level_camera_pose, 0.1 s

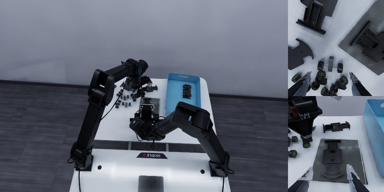R 24 877 461, 3 43 90, 100 1 -3, 56. L -44 882 588, -3 100 2, 51 3 -86, 59. Camera 938, 1 84 54, 100 -1 0
R506719365503543590600501497056 L489720397497600502551503414059

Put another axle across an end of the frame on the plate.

R506722365504542591600500496056 L488722396495600498545501411058
